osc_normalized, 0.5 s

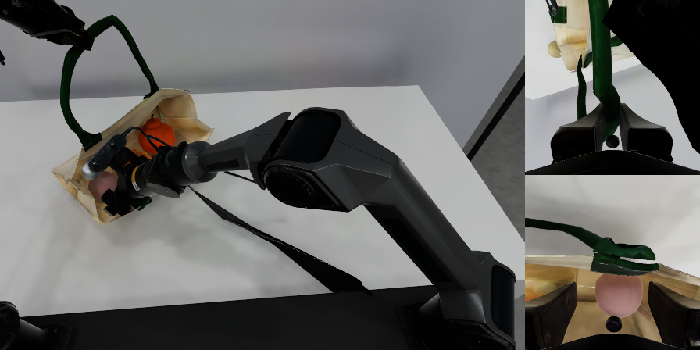R 309 233 103, 42 62 -67, -85 52 -6, 66. L 406 237 370, 56 -30 -77, 47 88 0, 14. Camera -119 -32 623, 65 -3 -76, -6 -100 0

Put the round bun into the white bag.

[-0.100, -0.252, 0.226, -0.005, 0.023, -0.010, -0.34, 0.000, 0.000, 0.000, 0.000, 0.000, 0.000, 1.00]
